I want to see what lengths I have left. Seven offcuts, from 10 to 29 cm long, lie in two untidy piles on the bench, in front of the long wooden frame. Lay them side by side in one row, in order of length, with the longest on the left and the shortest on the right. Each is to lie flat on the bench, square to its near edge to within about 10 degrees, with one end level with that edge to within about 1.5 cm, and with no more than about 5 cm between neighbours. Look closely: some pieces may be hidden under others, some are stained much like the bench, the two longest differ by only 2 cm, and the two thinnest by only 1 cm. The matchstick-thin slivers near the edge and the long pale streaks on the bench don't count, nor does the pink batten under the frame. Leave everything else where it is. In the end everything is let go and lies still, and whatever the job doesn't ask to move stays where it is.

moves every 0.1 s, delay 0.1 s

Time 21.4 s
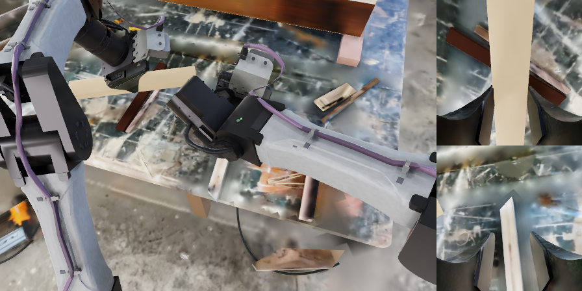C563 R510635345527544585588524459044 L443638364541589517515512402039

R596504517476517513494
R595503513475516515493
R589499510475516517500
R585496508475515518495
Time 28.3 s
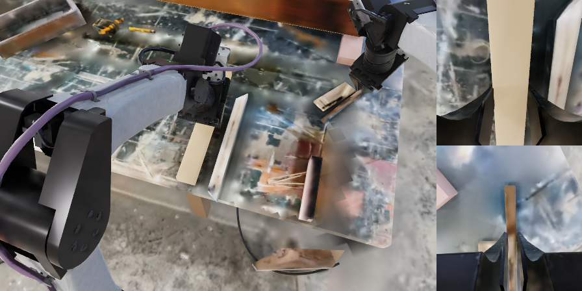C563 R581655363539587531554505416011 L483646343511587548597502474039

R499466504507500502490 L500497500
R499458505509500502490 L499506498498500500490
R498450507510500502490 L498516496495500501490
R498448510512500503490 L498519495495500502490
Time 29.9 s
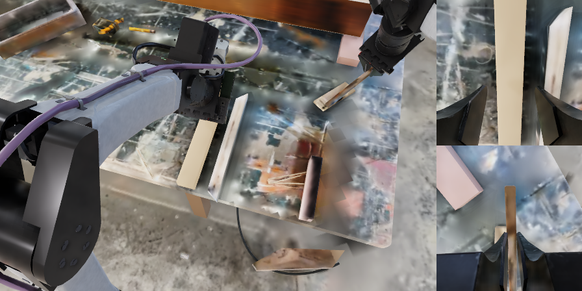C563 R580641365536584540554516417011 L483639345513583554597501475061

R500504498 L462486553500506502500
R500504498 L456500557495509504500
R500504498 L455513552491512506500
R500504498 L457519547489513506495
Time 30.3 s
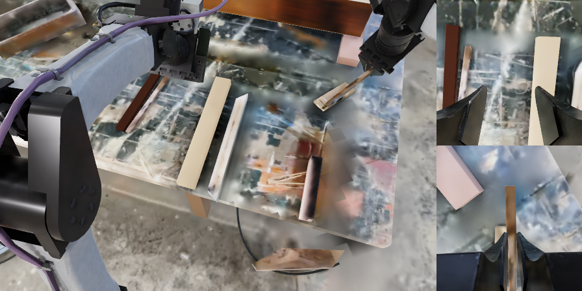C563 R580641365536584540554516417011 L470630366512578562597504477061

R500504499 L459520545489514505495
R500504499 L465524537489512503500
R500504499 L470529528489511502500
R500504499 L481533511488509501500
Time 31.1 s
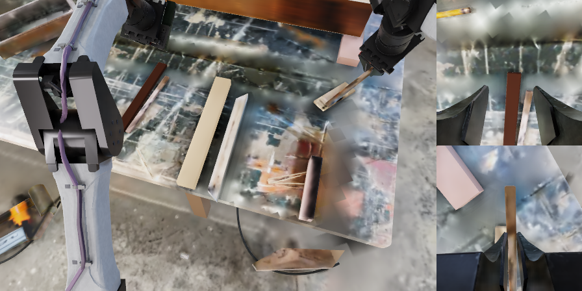C563 R580641365536584540554516417011 L452635391512581558595509469057

R500503499 L498519491492505499500
R500503499 L498519491493504499500
R500503499 L498519492493504498500
R500503499 L498520491493504498500
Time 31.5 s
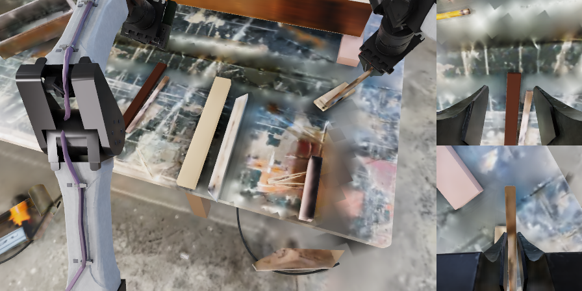C563 R581641365536584540554516417011 L452635391512581557594509468057

R500502500 L498520491493504499500
L497518492494503499500
L499512495495502499500
L501504498
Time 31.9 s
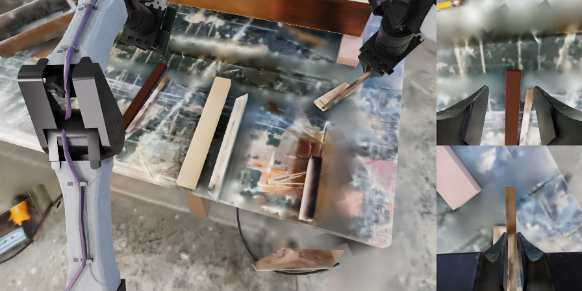C563 R581642364536585539554515417011 L451639390514584552593506465057

L502498500
L501497500
L500497500
L500497501
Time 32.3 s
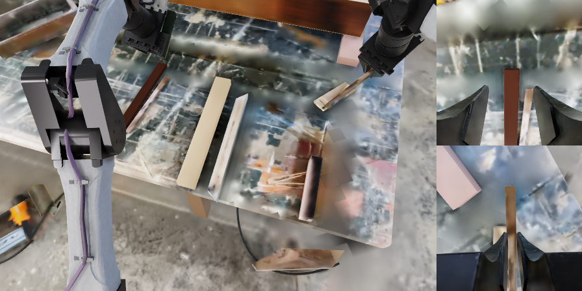C563 R581642364536585539554515417011 L451640389515585551593505464057

L500497501
L500497501
L500497501
L500497501
L500497501
L500497501
L500497501
R500502500 L500497501
R500502499 L500497501
R500502499 L500497501
R500502499 L500497500
R500503499 L500498500
R500502499
R497497497501500500490 L499504500
R493491495502500501490 L497510499499500501500
R475489484502494500490 L496517499497500501494
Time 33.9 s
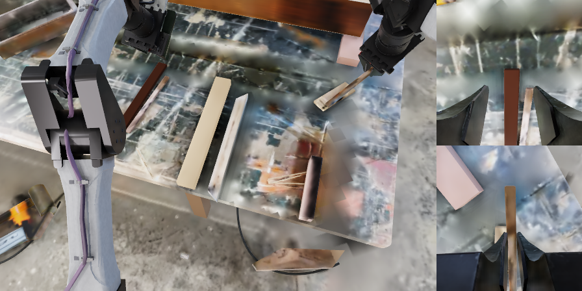C563 R581642365536585539554515417011 L451640389516585551593505464057

R459483475504488501490 L495522499496500501494
R438475467506481501490 L495524499496500501495
R424466467510478503490 L495526498495500501500
R420465469512477504490 L495525497495500501500
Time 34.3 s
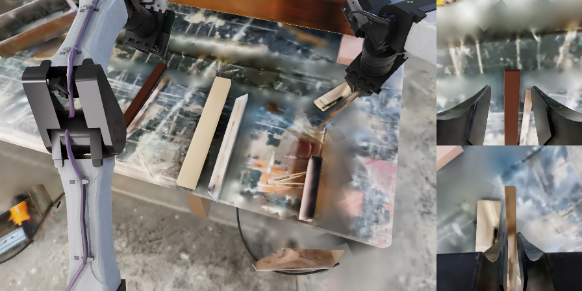C563 R571645353534586537562509422011 L451641389515585551593505464051

R423471467510477504490 L495521498496500501500
R427477465508477504490 L495519498496500501500
R428480463507477504490 L495517498497500501500
R431480463507478504490 L495518497496500501500
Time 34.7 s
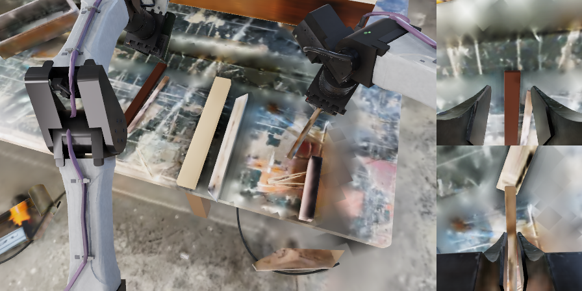C563 R547642340523585548579513440011 L451642390515585550593504464050

R432479464507479504490 L496517496496501501500
R446485471505483504490 L497514496497501500500
R461492478503486503490 L499507498
R480508487500492500490
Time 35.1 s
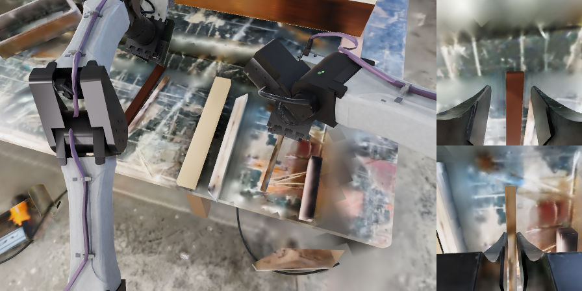C563 R528642328512584553590514458011 L450647389515587547593504464050

R493523492497495497490
R498532493495497495490 L501504498499500500500
R500540493494497494490 L502508498
R501533494495498495490 L502513497497500500500
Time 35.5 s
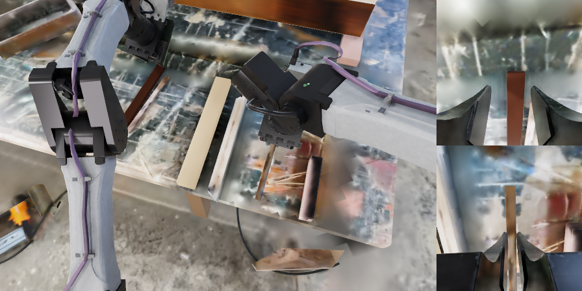C563 R526649326513585550591509460011 L449647389515587547593504463050

R500520496497498497490 L501516497
R498509498 L501514499
R498504498 L501512499
R498504498 L501509501
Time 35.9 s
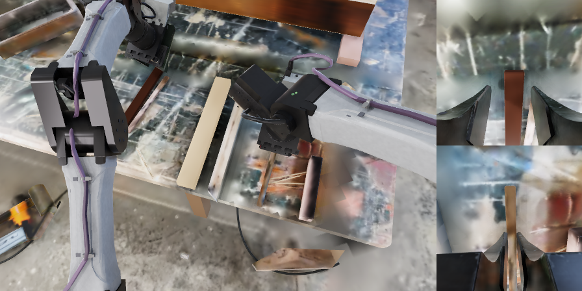C563 R526653325515586548591506460011 L449650387515588544593502463050

R498503498 L501505504
R498504498 L501502506
R498504498 L501502506
R498504498 L501502505
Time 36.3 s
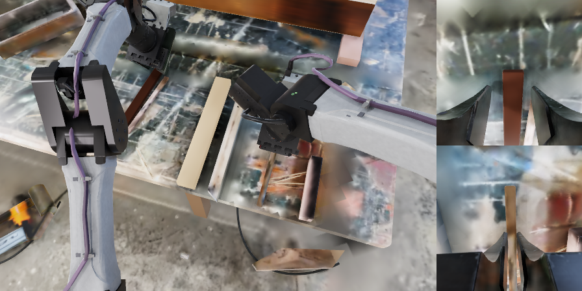C563 R526653325515586548591506460011 L449652387515589544593502463050

R498504498 L501503502
R499508497498498499490 L501503501
R501511496498499498490 L501502499
R501510496498499499517 L501501500499500500460
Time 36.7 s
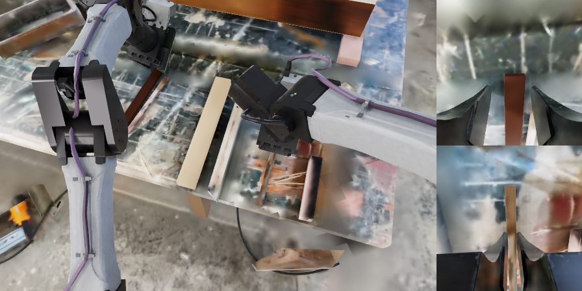C563 R526654325515586549592506461011 L449652388515588545593503463050

R501507497498499499517 L501501500499500500460
R499502498499500500514 L500500500499500500465
L500500499499500500476
L500500499499500500476
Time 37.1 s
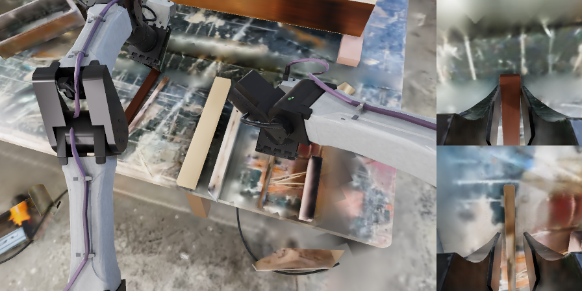C563 R527656325516587547592504462027 L450652388515588545593503463025

L500501498499500500476
L500501498
L500501498
R498494500501500502500 L500496498
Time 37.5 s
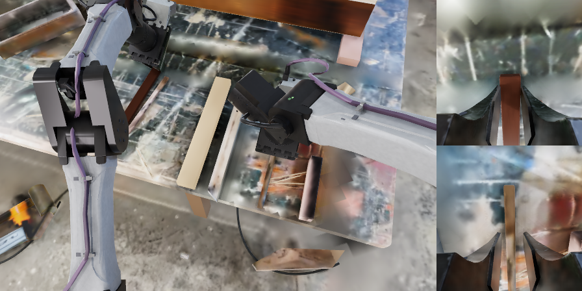C563 R527656325516587547592504462027 L450652388515588545593503463025

R497488501 L500491499500500500490
R496471503504500505500 L500478501503500500490
R494454505507500508500 L500465503506500500490
R500445513510503509505 L500457504508500500490
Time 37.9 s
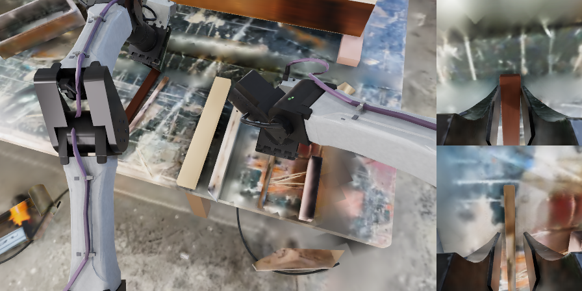C563 R527656325516587547592504462027 L450652388515588545593502463025

R507436520512506510505 L500449505510500500490
R526442534512514507515 L500447506510500500490
R544453544511520503512 L500446506510500500490
R562462557511527500520 L500451505509500500490
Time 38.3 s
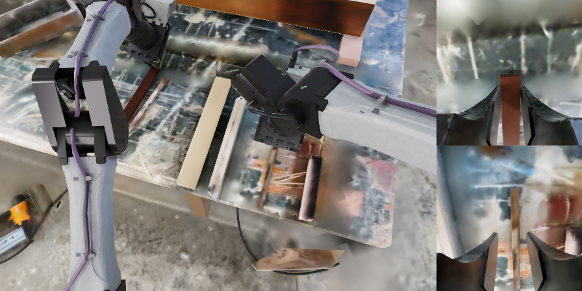C563 R527647329512585552590512459039 L450650389515587546593503463025

R573469559510531497513 L500455504508500500490
R574479557508531495521 L500456504508500500490
R573492552506531493513 L500455505509500500490
R566504541502524493510 L500455506509500500490
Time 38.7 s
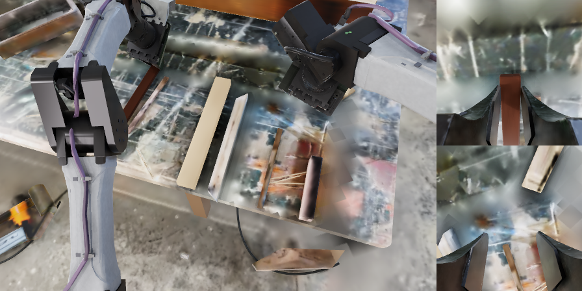C563 R544639348526580554575519437064 L450650388515588546593503463025

R559508534501517493500 L500455506509500500490
R546505523501510495500 L500458505508500500490
R534501518502505496500 L500467504507500500490
R523496512502503497500 L500479503504500500490
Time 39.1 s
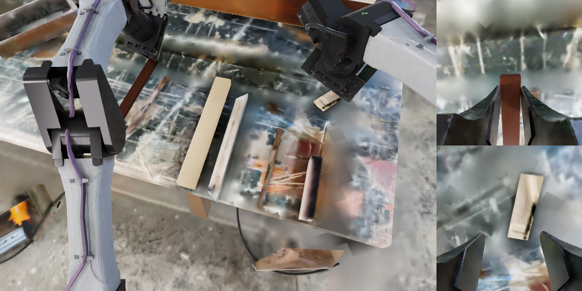C563 R558644358537579549564516425070 L450642389515585550593505463025

R517496510502501497500 L500493501
R513496509502501497500 L500503500
R512495509503501498500 L500507498
R511493509503502498500 L500507499
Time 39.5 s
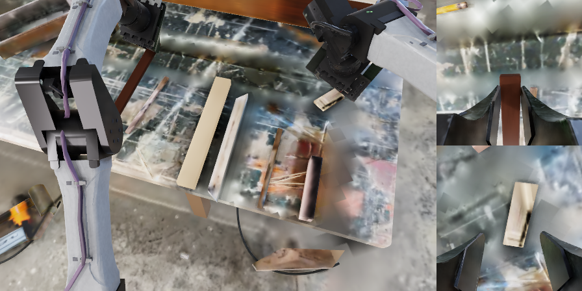C563 R561645359538579548565514425070 L449637390515583554593506464025

R511492509503502498500 L500507499
R511492508503502498500 L500507499
R512492508503502498500 L500506500
R511492506503502498500 L500506500
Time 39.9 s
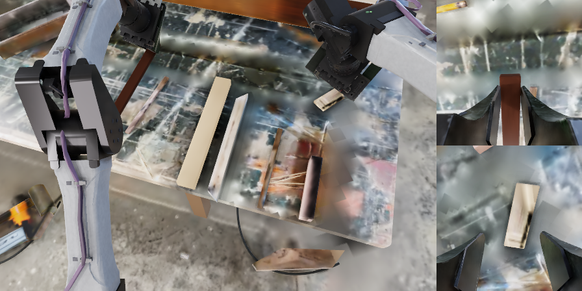C563 R561645360539579548565514425070 L449637390515583553593506464025

R508493505503501499500 L500506500
R503493504 L500506500
R499494502 L500506500
R499495500 L500505500
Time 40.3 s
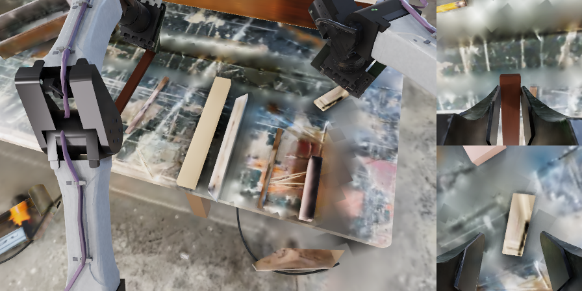C563 R564644361541577549564514424070 L450637390515583553593506464025

R499495500 L500506500
R499496499 L500505500
R499496498 L500505500
R499496498 L500505500
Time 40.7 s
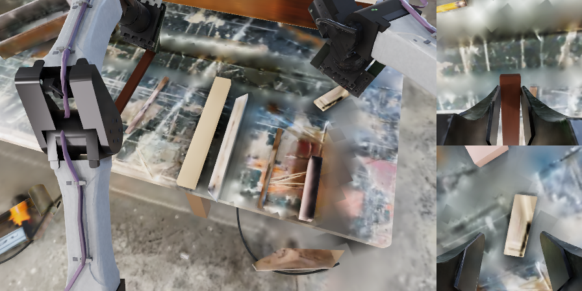C563 R563644362540577549564515425070 L450637390515583553593506464025

R499496498 L500505500
R499495498 L500503500
R499495499
R499495499
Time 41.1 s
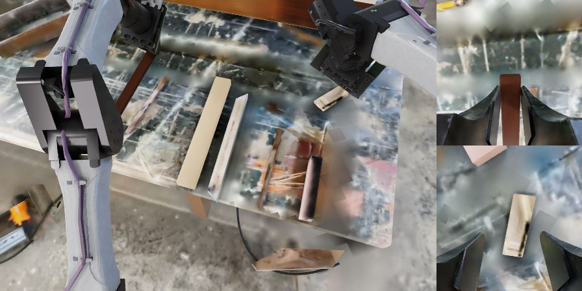C563 R564645361541577549564514424070 L450638390515584553593506464025

R499495500
R499497500
hold
hold
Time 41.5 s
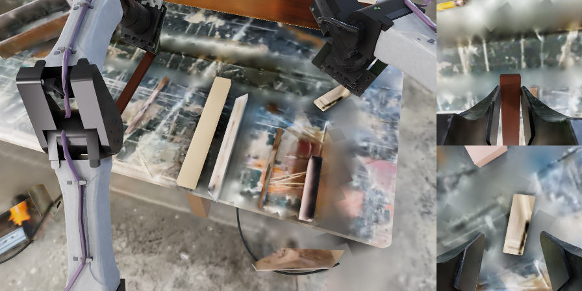C563 R564643361540577550564515425070 L450638390515584553593506464025

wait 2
R500508499498500499500 L501493500502500500490
R500514498497500499500 L502485500504500500490
R501524497495500498500 L512476494506499499490
R502534495493500497500 L522460490509498498490
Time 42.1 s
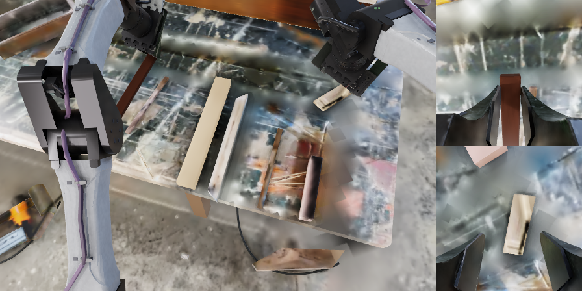C563 R564643361540577550564515425070 L450641388515585550593505463025

R503541494492500496500 L542450480511497497490
R503549493490500496500 L561441477515496495490
R504551493490500496500 L574445472515495494490
R504548493491500496500 L576454470514494493490
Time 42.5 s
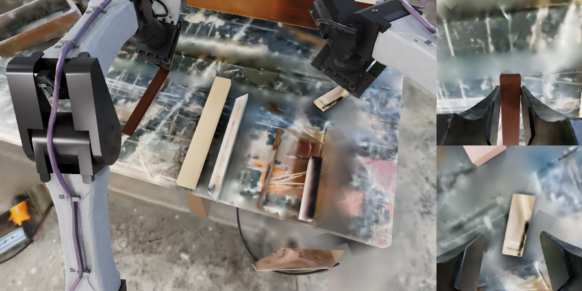C563 R564645361541577548564514424070 L462639377516586549593504463025

R503539494493500497500 L573463469512492492490
R501532495494500497500 L568468467510490492490
R501530496494500497500 L567467467510489491490
R502530495494500497500 L568465467510489491490
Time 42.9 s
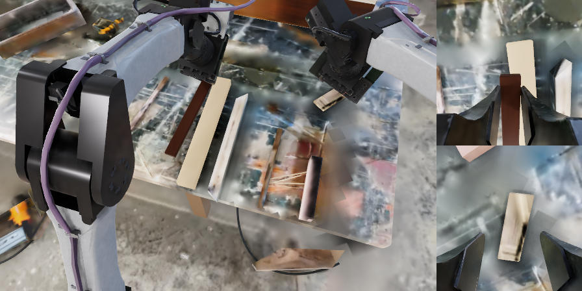C563 R564649360542578547564511424070 L487637363519584551593501463025

R503529496494500497500 L566465468510489490490
R503528496494500498500 L562466469509488490490
R502525496495500498500 L545477477507489492490
R501515498497500499500 L530486485505489494490
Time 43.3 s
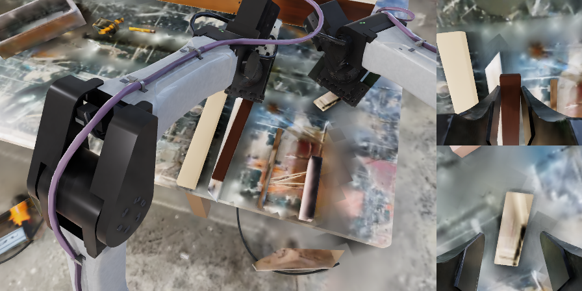C563 R565654359543579544564508424070 L510635350521582553594498465025

R500504500 L513502494502490498490
R500503500 L502516499499491501490
R500503500499500500460 L498525502497493502490
R499503500499500500460 L497533501495495504490
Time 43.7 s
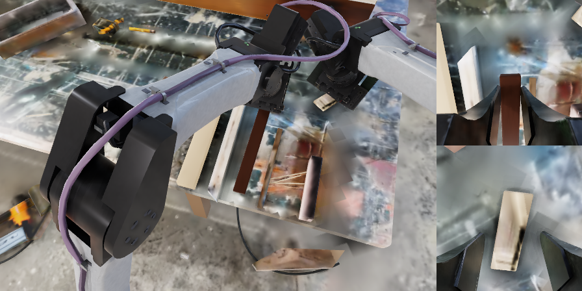C563 R565655359544579543565506424063 L516638346519583553595498470025

R499502500500500500460 L497524501497496503490
R499502499500501501464 L499511502499496501490
R499503498499501501465 L499499504502496499490
R499502498499500501465 L500495505502496499490
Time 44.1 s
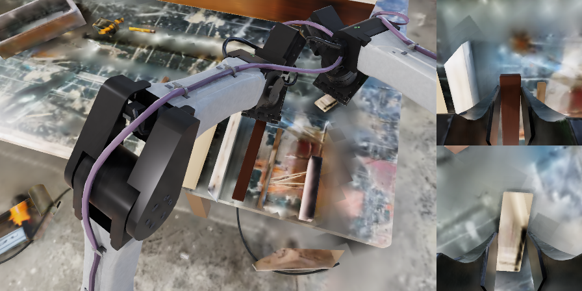C563 R565655359544579543565506424036 L515647345514587548596500471025

R499495499501500501490 L500496505502496499490
R499489500502500502490 L500495505503496499490
R498477502504500503490 L500496504502496499490
R497466504507500504490 L500496504502497499490
R497463504507500504490 L500496504502497499490
R497461505508500504490 L501496504
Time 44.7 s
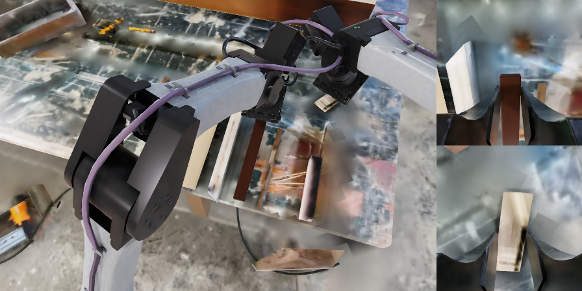C563 R565655359544579543565506424036 L515647345514586549596500473025

R497461505508500504490 L500506501500499500490
R497461505508500504490 L498516499497500502490
R497462504507500504490 L498520497496500503490
R498464504507500504490 L497521496496500503490
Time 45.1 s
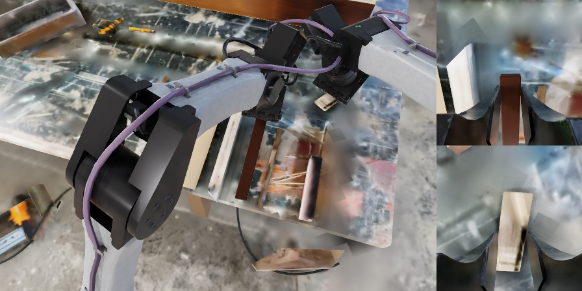C563 R565655360543579544565507424036 L515649346513586549597500474025

R498464504507500504490 L499512497497500502516
R498466504507501503490 L499504498499501501516
R498473505506501502490 L500502499499501501515
R499484503504501501490 L499502499
